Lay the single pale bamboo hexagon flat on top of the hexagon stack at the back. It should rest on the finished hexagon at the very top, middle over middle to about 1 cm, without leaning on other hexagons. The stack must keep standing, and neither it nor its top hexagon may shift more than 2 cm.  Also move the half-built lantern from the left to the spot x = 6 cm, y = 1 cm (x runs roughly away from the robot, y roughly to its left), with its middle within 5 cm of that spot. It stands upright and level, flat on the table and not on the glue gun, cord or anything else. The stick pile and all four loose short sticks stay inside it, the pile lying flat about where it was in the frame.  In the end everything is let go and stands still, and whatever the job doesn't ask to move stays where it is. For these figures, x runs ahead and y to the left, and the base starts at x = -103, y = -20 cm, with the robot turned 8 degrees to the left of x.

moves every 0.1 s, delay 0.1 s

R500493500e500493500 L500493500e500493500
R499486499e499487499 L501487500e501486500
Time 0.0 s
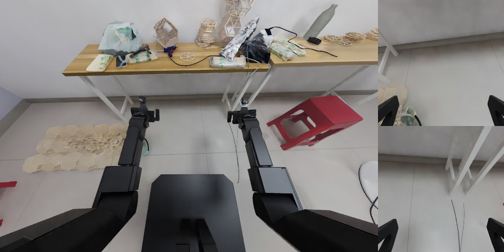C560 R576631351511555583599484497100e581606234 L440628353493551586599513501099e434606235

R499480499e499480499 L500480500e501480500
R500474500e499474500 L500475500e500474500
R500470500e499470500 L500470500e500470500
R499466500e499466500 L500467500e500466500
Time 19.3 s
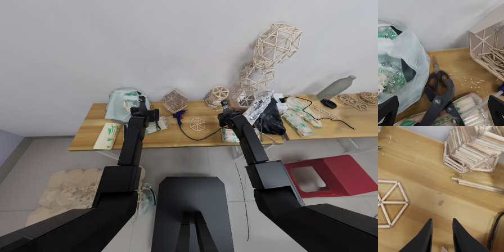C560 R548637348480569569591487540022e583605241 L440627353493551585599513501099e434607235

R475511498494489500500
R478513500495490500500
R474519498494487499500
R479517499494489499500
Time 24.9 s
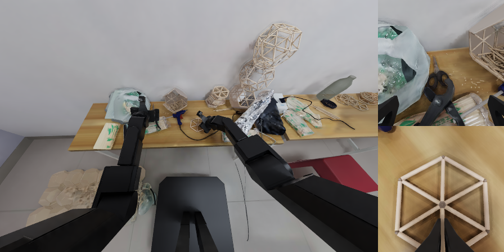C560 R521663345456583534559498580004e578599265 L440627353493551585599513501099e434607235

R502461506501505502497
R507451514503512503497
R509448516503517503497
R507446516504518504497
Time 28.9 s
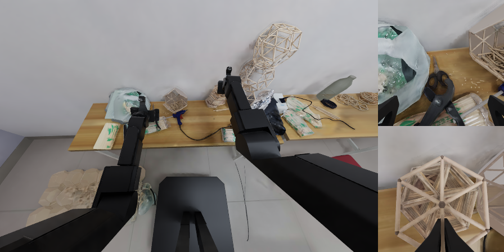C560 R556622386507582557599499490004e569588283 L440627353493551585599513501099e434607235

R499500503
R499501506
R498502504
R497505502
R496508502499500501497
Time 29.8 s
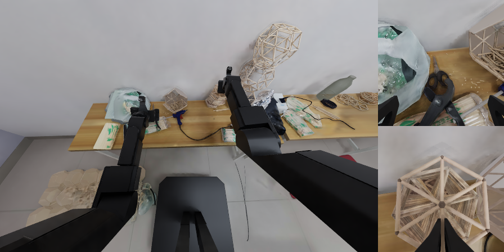C560 R558624389507581558599499489004e569587285 L440627353493551585599513501099e434607235

R496507498
R496505499
R496504499e503498501
R496503499e503498501
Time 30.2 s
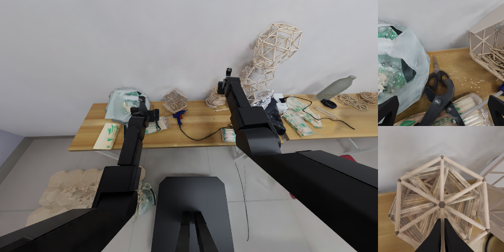C560 R557626389505582557599502488004e569587285 L440627353493551585599513501099e434607235

R497501500
hold
hold
hold
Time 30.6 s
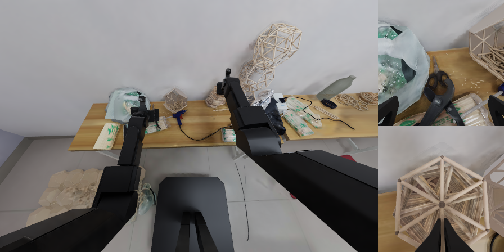C560 R556626389505582557599501489004e569586285 L440627353493551585599513501099e434607235

hold
hold
hold
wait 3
R500499500500500500514
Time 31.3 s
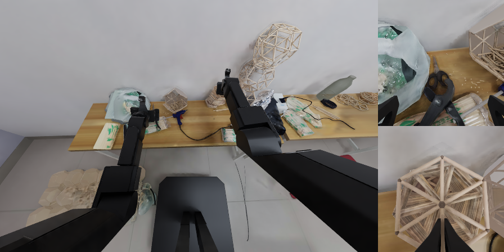C560 R556626389506582557599500489004e569586285 L440627353493551585599513501099e434607235

R500499500500500500514
R500499500500500500511
hold
hold
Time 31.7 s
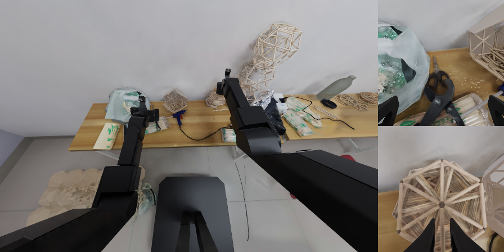C560 R556626389506582557599500489017e569586285 L440627353493551585599513501099e434607235

hold
hold
R500494499 L503499502500501502460
R500489497 L505497504499503504460
R499480495 L510495508498506508460
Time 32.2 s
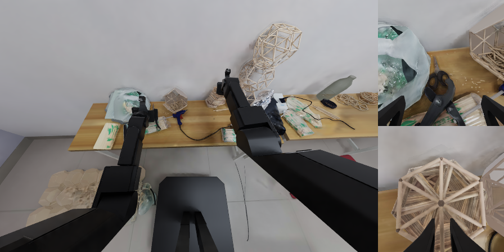C560 R556623388506583556599500489017e570587284 L442628353493553585599516498056e434606237

R499473492 L512489513499508511471
R502476481504499500500 L512485518500509512487
R507480472506498500500 L508487517499508514500
R507490475505499500500 L504493512499506510500
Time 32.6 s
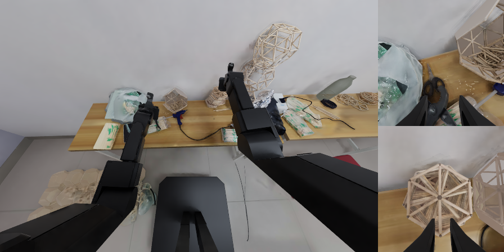C560 R558615382506581558599500490017e572590280 L448624358495553585595529488035e433605241

R508490476506499500500 L505494512499506510500
R506487472507498500500 L505495513498507513500
R508489474507499500500 L505493514499506510500
R510494470506499500500 L505492515499507511500
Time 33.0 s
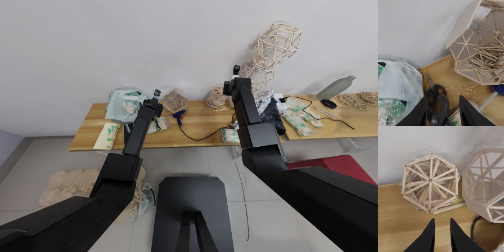C560 R561612373506576565600499492017e576597269 L453622362496554584589540479035e431603247

R509490468507498500500 L507495515498508514500
R508491475505499500500 L502496513499505511500
R509493479504500501500 L504496514499506511500
R508489480506499502500 L507498516497509515500
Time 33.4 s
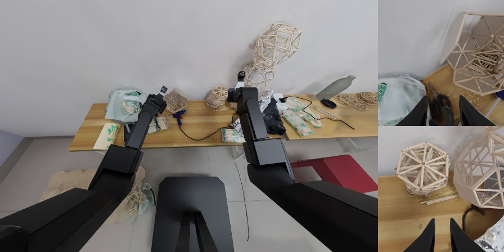C560 R564610363507572569600497494017e580601258 L458621366497555583579552469035e429600255

R507493483504499502500 L502497513498506510500
R506500487 L499495514500504509500
R503497492501500502500 L500501512498505511500
R503495493 L503501514498505510500
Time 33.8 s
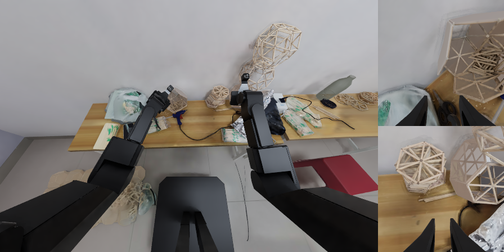C560 R565608359505569572600497495017e582602253 L463620371498557582568561459035e429597261

R504499493 L497497511500503507500
R503502495 L497500508499502506500
R501501497 L497502507499503507500
R501501497 L497500509500503506500
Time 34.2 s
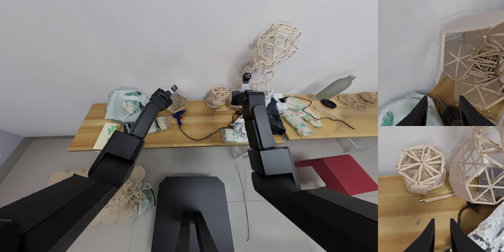C560 R566608358505569573600497495017e583602252 L465621374498558581562565456035e429595266

R501501497 L496499509500502506500
R501501497 L495500507499501506500
R501501498 L496500507499502506500
L497499508500502506500
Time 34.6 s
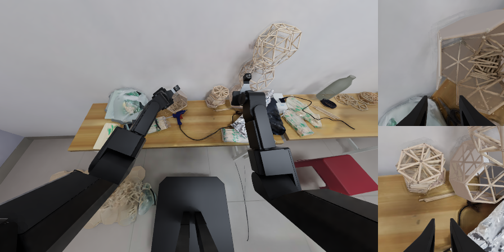C560 R566608358505569572600498495017e583603252 L466621375497558581556568453035e429594268

L495499507500501504500
L495499504
L494499502
L494499502
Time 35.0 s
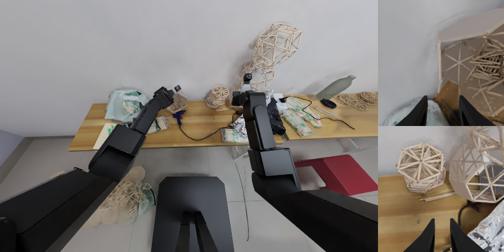C560 R566608357505569572600499495017e583603252 L467621377497558581554569452035e429593270

L495499502
L495499502
L494498502
L494499502
L496499501
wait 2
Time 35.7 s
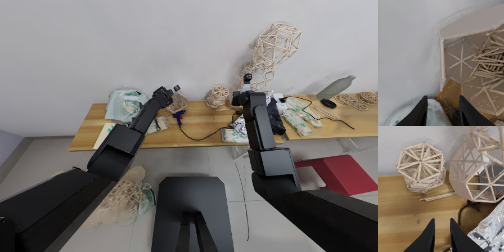C560 R566608357505569572600499495017e583603252 L465621377496558581553570452035e428592271

hold
L502502504
L502504508
L503509514500498500500
L506512516
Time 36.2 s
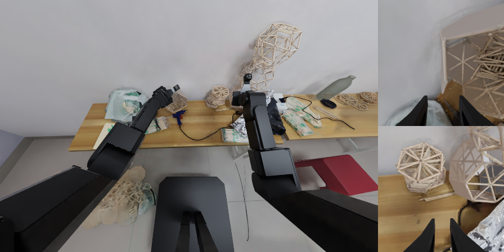C560 R566608357505569572600499495017e583603252 L463622380494557582553571454035e429591272

L512512511
L514511507
L511509507
L510507507
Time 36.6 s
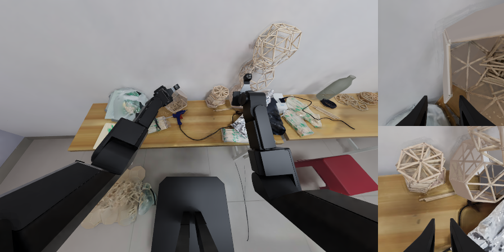C560 R566608357505569572600499495017e583603252 L463626385494558581554570454035e431589276

L511506506
L512505506
L512506505500501500493
L512505505500501500493
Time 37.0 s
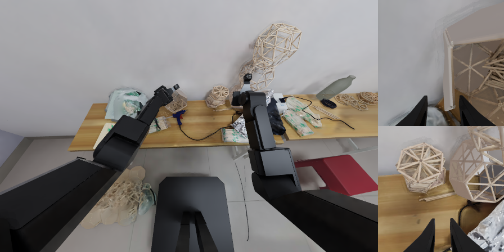C560 R566608357505569572600499495017e583603252 L463627388493558582553571454032e433588279

L512505504
L512503502
L512501500
L513500500
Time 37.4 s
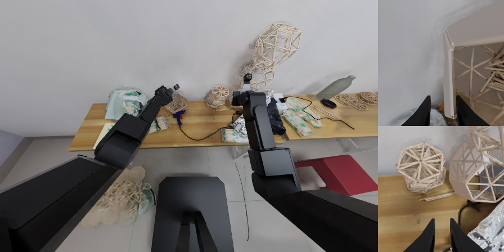C560 R566608357505569572600499495017e583603252 L462629389493558581553571454028e434587280

L513500500
L513500500
L513499500
L511499500
L505499500
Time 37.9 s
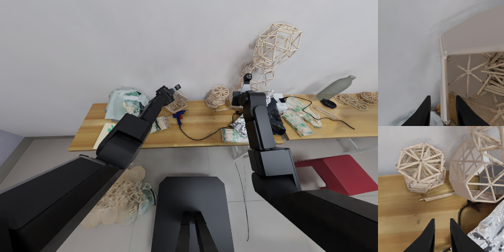C560 R566608357505569572600499495017e583603252 L465629389494558581554570453028e435588280

hold
hold
hold
L500500500500500500480
L500500500500500500480
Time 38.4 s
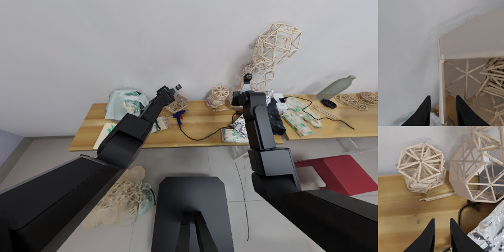C560 R566608357505569572600499495017e583603252 L466629389494558581553570453016e435588280

L500500500500500500492
hold
hold
hold
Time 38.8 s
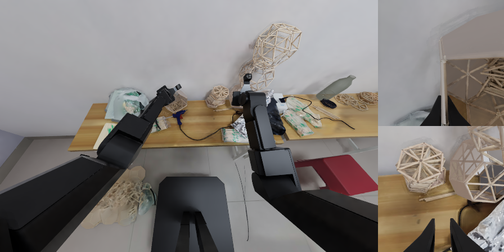C560 R566608357505569572600499495017e583603252 L465628389494558581554571454005e435588280

L500500499500500500495
L500500499500500500495
hold
hold
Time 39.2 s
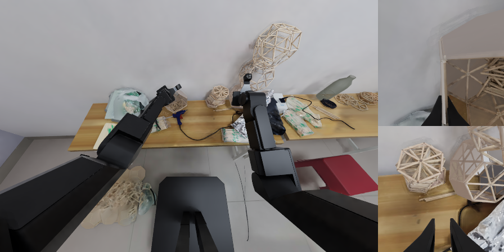C560 R566608357505569572600499495017e583603252 L466628389494558581553571453003e435588280

hold
L500494499
L500490499
L500478500
L498469501
L505462496502499498497
